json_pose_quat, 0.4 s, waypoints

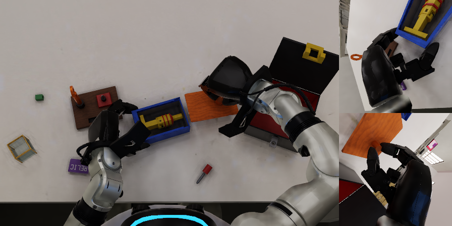R 335 -131 50, 11 -4 -99, 47 88 2, 11, tips 6 77 128, 5 96 125, -40 44 61. L 276 57 28, 23 -72 -65, -95 -30 0, 75, tips -8 -41 132, -10 -129 135, -41 -42 56. Camera 0 -15 874, 34 0 -94, -2 -100 -1
{"right": {"position": [0.335, -0.131, 0.050], "rotation": [0.059, 0.243, 0.968, -0.006], "gripper": 0.011, "thumb": [0.006, 0.077, 0.128], "index": [0.005, 0.096, 0.125], "middle": [-0.040, 0.044, 0.061]}, "left": {"position": [0.276, 0.057, 0.028], "rotation": [0.247, 0.733, -0.537, 0.337], "gripper": 0.075, "thumb": [-0.008, -0.041, 0.132], "index": [-0.010, -0.129, 0.135], "middle": [-0.041, -0.042, 0.056]}}

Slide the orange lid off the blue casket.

{"right": {"position": [0.337, -0.133, 0.026], "rotation": [0.073, 0.242, 0.967, -0.036], "gripper": 0.000, "thumb": [0.006, 0.076, 0.128]}, "left": {"position": [0.274, 0.061, 0.034], "rotation": [0.245, 0.732, -0.535, 0.343], "gripper": 0.094, "thumb": [-0.010, -0.034, 0.131], "index": [-0.011, -0.135, 0.134]}}
